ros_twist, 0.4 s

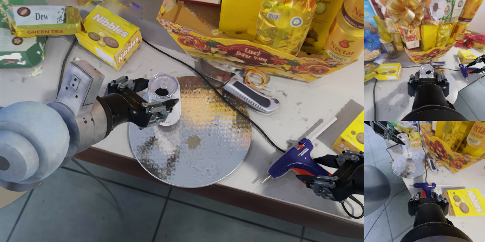R 437 -502 31, 31 47 -82, 84 -55 0, 47. L 480 -212 114, 71 -34 -61, -42 -91 0, 58. Camera 146 -347 710, 43 13 -89, 27 -96 -1

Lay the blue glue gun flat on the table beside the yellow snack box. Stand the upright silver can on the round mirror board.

right_twist: {linear: {x: 0.000, y: 0.000, z: -0.017}, angular: {x: 0.00, y: 0.00, z: 0.00}}
right_gripper: {position: 0.037}
left_twist: {linear: {x: 0.001, y: -0.003, z: -0.026}, angular: {x: 0.00, y: 0.00, z: 0.00}}
left_gripper: {position: 0.046}
